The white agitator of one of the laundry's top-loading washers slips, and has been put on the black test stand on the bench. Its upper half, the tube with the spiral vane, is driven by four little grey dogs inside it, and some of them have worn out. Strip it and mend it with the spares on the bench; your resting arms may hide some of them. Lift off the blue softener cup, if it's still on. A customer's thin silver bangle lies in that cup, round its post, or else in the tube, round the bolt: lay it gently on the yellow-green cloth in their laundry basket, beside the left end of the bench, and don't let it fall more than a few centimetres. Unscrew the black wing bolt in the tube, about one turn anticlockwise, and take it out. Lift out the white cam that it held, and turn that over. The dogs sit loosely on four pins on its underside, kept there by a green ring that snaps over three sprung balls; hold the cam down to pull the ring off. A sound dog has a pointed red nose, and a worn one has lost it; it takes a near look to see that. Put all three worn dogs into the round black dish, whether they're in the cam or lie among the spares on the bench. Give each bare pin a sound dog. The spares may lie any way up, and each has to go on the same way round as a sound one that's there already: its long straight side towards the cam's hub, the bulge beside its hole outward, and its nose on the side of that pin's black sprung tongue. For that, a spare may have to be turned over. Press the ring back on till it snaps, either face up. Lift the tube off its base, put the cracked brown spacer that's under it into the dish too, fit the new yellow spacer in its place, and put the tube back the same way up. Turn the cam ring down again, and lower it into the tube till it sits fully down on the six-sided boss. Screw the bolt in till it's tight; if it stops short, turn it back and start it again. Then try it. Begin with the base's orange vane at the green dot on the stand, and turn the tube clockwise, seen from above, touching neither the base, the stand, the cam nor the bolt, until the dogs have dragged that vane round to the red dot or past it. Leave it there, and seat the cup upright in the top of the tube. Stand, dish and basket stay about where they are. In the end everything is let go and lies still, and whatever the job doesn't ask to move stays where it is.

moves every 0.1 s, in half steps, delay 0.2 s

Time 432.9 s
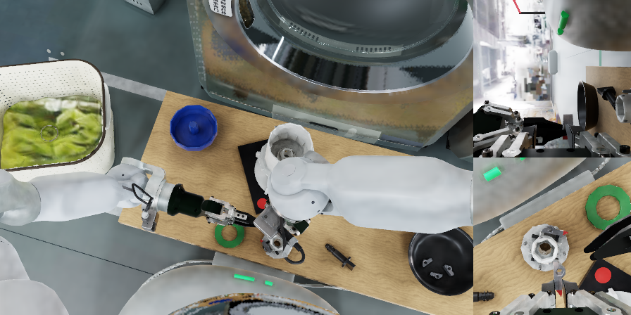C571 R524758299500600500427501568007e598635283 L512751299596499472501600500031e395678288

R496536501500520500494 L452504517508500507500
R493534506500520500494 L476508511514500509500
R492548508500532500494e495562489 L485510505525502513500
R494536501500522500494e500548490 L481510508532504515500
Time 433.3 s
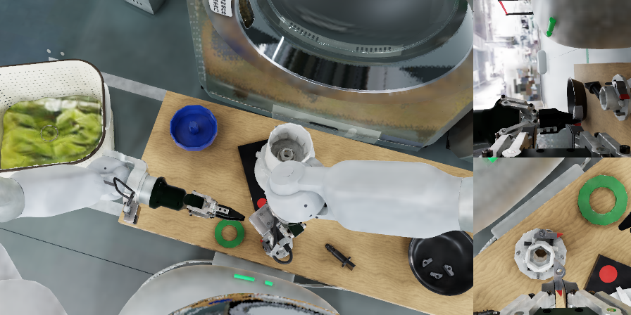C571 R523765300500600500439500579007e598642282 L503752302596505472496600506031e391673288

R495510503500506502494 L487508507534506515500
R497498507 L493506508534506515500
L493506508534508517500
L493506508532510515500
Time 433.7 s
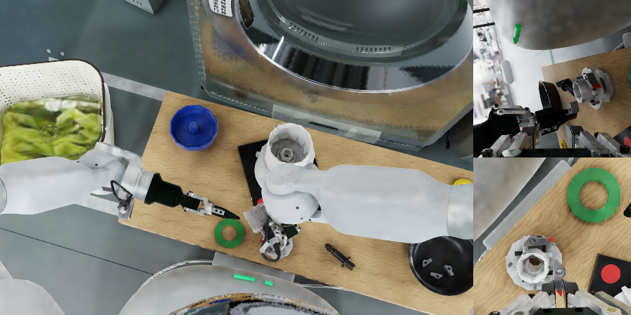C571 R522770300500600500449500586007e597649281 L499756303593523473485594529031e386667287

L493506508532510515500
L491510506532512517500
L491508504530512516500
L495506505530514516500
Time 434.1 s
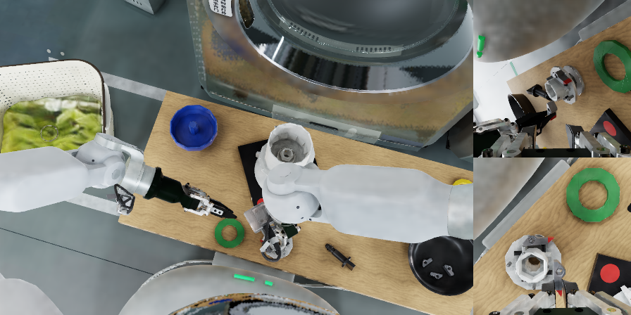C571 R522770301500600500449500586007e597649281 L497759305587542474476582552031e382661287

L491510504531516518500
L493508506529516518500
L490510502529518518500
L493510504528520516500
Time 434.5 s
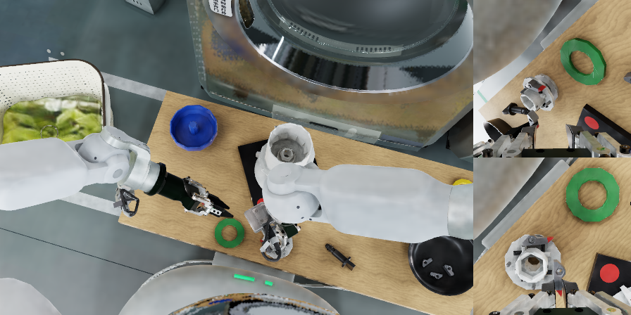C571 R522770301499600500449500586007e597649281 L495762307578558477473564572031e380656287

L491510504527520519500
L491510504525520519500
L493508504525520519500
L493512506525522519500e508502508
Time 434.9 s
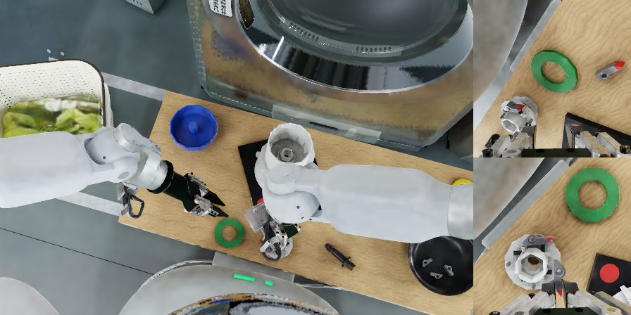C571 R522770301499600500449500586007e597649281 L493765309566573481477544587031e380654289

L495510503523524520500e511504512
L495510507521524520500
L495510505521526520500
L491512506521526520500
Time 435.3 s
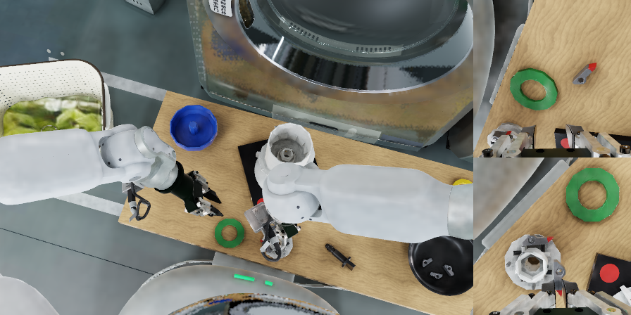C571 R522770301499600500449500586007e597649281 L490768310551585485486525596031e382653291

L491512504519526520500
L491512506517526521500
L493510506515528521500
L491512506515528521500e545482547
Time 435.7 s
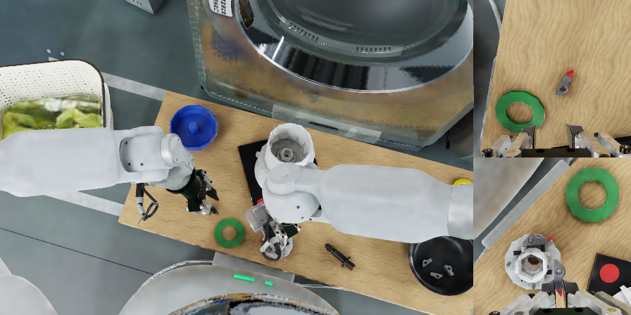C571 R522770301499600500449500586007e597649281 L488771312534593490502510599031e387653297

L491512506513528524500e552476552
L491508504507516515500
L495506503506514511500
L485512505508520517500e547474539
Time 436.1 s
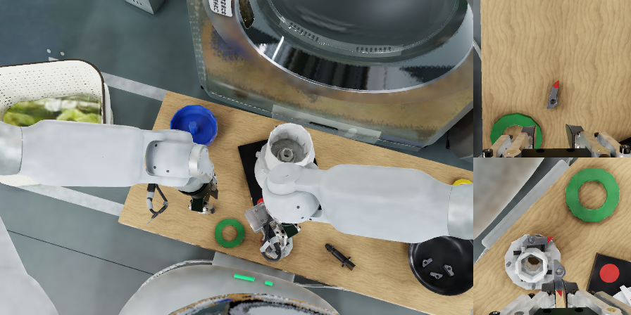C571 R522770301499600500449500586007e597649281 L487773314519598494520502598031e396650306

L495508503507518515500e555466545
L490508510508518517500
L483512508507520521500
L492508508506518517500
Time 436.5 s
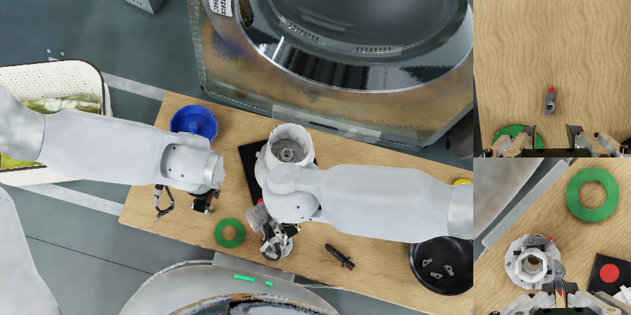C571 R522770301499600500449500586007e597649281 L485774314508600497532500595031e405646312

L495504505504508507500e537476520
L497502503e519480510
L497500503
hold
